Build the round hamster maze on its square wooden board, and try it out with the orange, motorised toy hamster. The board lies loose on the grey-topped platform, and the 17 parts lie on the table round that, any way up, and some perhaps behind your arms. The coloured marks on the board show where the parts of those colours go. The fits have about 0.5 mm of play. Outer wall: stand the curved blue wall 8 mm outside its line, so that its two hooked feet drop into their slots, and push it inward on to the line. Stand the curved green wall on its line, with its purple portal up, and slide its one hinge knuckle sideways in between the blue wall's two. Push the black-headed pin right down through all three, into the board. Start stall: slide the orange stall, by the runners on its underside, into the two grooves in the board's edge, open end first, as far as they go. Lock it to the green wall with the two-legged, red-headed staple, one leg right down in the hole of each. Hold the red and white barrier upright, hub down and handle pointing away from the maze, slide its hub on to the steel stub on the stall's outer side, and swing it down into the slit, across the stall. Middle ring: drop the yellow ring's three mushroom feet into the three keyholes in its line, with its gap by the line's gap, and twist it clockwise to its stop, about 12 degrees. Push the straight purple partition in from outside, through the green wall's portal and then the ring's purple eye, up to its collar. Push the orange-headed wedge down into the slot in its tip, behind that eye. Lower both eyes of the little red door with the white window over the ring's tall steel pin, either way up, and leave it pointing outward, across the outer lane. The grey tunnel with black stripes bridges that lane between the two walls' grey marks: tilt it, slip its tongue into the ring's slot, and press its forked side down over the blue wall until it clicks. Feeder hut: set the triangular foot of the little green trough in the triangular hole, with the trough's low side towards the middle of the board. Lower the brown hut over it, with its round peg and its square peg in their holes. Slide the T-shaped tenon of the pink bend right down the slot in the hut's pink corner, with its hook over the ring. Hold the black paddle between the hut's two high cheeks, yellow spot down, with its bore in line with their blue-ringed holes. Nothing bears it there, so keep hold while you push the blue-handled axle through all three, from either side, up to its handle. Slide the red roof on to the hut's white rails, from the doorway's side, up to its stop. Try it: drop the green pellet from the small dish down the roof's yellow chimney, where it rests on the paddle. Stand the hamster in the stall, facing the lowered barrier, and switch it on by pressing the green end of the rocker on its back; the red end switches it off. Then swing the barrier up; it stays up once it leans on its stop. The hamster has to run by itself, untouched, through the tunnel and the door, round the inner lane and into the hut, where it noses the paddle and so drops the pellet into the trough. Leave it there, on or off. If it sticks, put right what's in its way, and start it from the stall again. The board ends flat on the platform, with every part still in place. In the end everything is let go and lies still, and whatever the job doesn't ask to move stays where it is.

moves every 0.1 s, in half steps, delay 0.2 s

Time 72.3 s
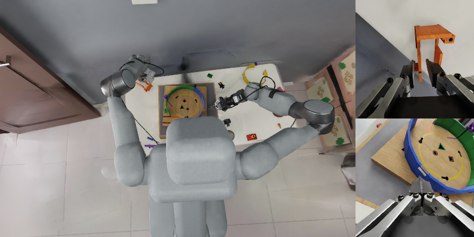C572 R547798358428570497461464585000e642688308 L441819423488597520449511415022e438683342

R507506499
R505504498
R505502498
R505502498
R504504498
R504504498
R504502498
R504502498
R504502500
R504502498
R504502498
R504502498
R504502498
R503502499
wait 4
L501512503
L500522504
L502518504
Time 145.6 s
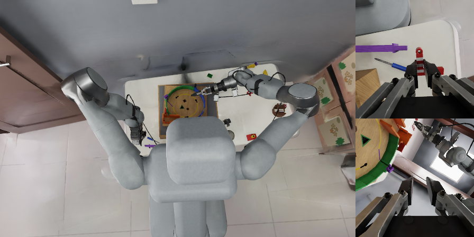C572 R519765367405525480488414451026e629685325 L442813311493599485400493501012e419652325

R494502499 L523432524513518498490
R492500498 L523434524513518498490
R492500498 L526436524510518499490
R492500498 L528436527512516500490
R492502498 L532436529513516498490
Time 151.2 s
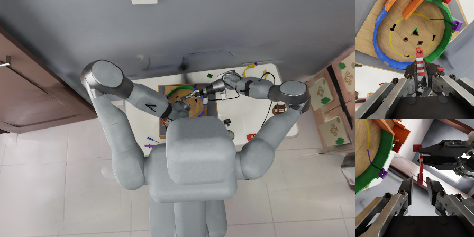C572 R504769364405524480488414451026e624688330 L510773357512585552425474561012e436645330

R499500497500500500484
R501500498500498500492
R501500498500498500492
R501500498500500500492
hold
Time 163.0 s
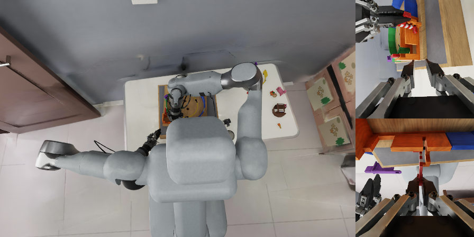C572 R496798327499586449600498495009e576682351 L475798325543548576501584446020e377698271

R507500499
R507500499
R507500499
R504500500
hold
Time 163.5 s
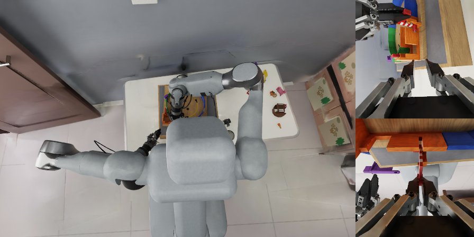C572 R497798327499586449600498495009e577681351 L475798325543548576501584446020e377698271

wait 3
R501498503500500500508
R501494507
R500492512
R498490515
R498492512
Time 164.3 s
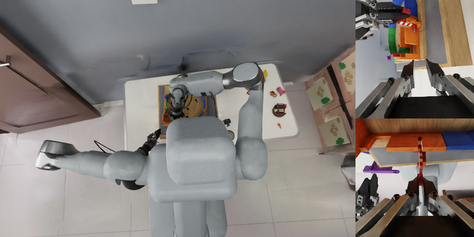C572 R498797327499586449600498496009e577681351 L475798325543548576501584446020e377698271

R498492512
R498492515
R497492517
R496492519
R498494515
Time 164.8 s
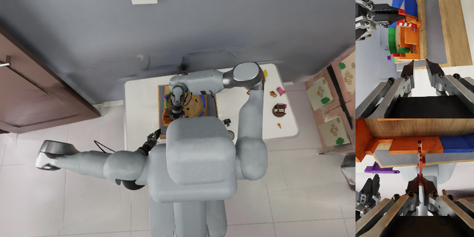C572 R498796330499586448600498496009e577680351 L475798325543548576501584446020e377698271

R497494517
R497494517
R498496520
R498496520
R498496515
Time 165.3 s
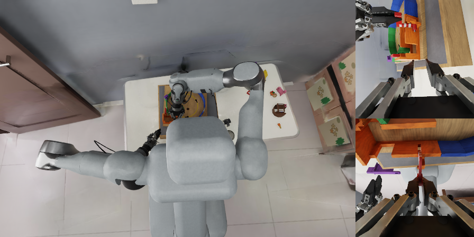C572 R498795332499586448600498496009e577680351 L475798325543548576501584446020e377698271

R498498515
R497498517
R496500519
R498500520
R498500515
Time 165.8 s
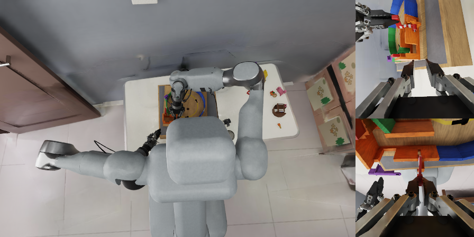C572 R498794335499586448600498496009e577680351 L475798325543548576501584446020e377698271

R498502515
R498502515
R497504517
R496504519
R497504514
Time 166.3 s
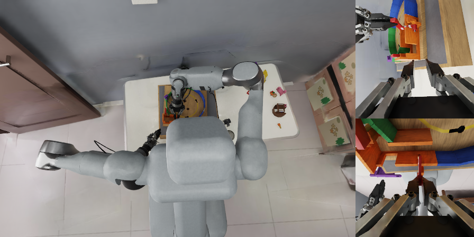C572 R498794338499586448600498496009e577680351 L475798325543548576501584446020e377698271

R497504514
R498504515
R498506515
R498508515
R499506513
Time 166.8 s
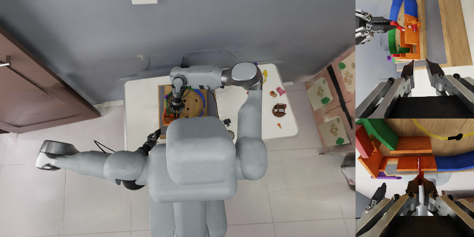C572 R498795341499586448600498496009e576681351 L475798325543548576501584446020e377698271

R499506513
R499508513
R499510513
R498510515
R500508512
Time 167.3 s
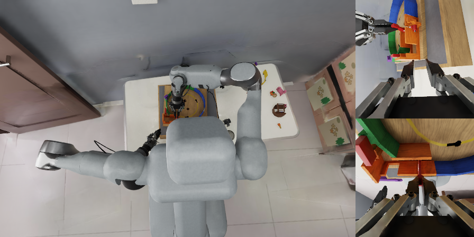C572 R498796343499586448600499495009e575682351 L475798325543548576501584446020e377698271

R499506506
R500504504
R498502503
hold
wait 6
R500500500499500502514
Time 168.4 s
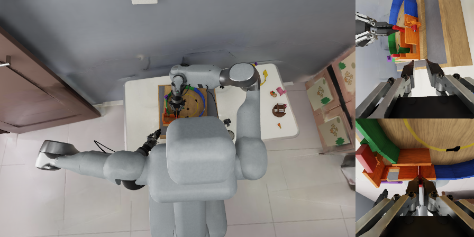C572 R498798345499586449600498495009e574683351 L475798325543548576501584446020e377698271

R500500500499500502514
R500500500500500500510
hold
hold
hold
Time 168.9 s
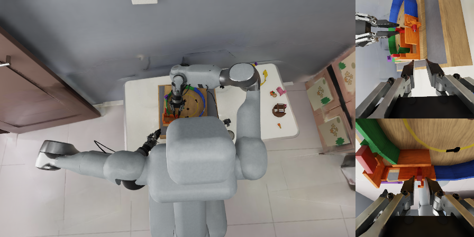C572 R498798345499586449600498495021e574683351 L475798325543548576501584446020e377698271

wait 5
R501492503
R500484509
R501468519
R501460526
R509464533500508500500
R520470534498516499500
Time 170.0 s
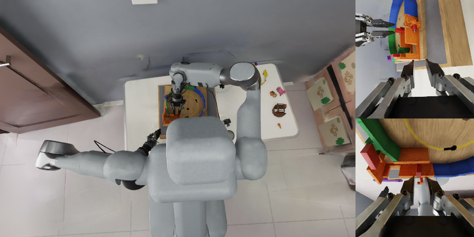C572 R498794347499586448600498496021e575682351 L475798325543548576501584446020e377698271

R544482541495526497500
R556492543493532496500
R544500532497524498500
R542500528497524498500
R551498531495530497500
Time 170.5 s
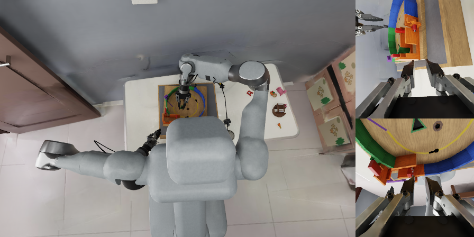C572 R506788356491584446597496477021e583679350 L475798325543548576501584446020e377698271

R546500528498522496500
R544500527498522496500
R550498530495530497500
R546502528498524496500
R543502526498524496500e525482489
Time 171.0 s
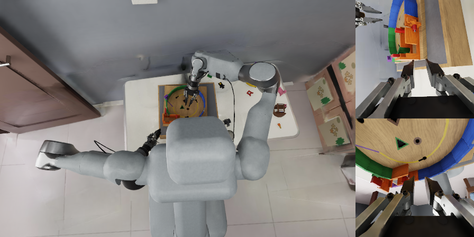C572 R517788362481582446590493457021e593679347 L475798325543548576501584446020e377698271

R546498528498532496500e531478485
R570502542499536493500
R567502540498536495500
R539500524498522496500
R543500526499522497500
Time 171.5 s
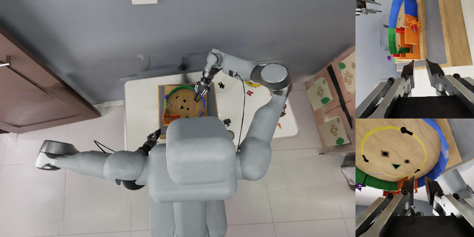C572 R530788370470582451574488434021e603676343 L475798325543548576501584446020e377698271

R550500533498530496500
R547500527500524496500e518482489
R544500527500524496500e513478489
R553498532498532495500
R569502541499538493500
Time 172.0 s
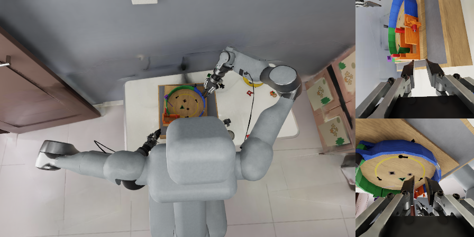C572 R541788377462582458557485419021e610675339 L475798325543548576501584446020e377698271

R567502540499538493500
R562500540501536494500
R564500541502534492500
R543498526500522496500
R542498528500522496500
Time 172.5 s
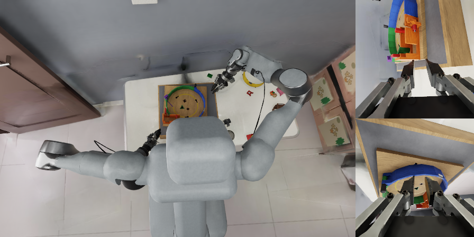C572 R557789386456585471528482406021e617673334 L475798325543548576501584446020e377698271

R554502535501530494500
R546502528501524494500
R544502525501524494500
R549502532501532494500
R564504536501536494500
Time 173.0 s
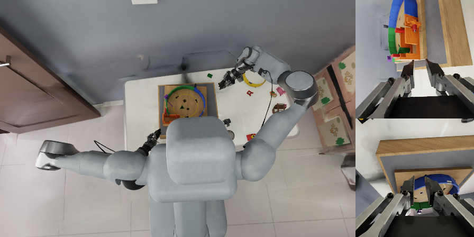C572 R568789393455587481505481402021e622673330 L475798325543548576501584446020e377698271

R565508539502534492500
R544504527501522494500e505496496
R545506526500522496500
R556510534502530492500
R547510527501522494500
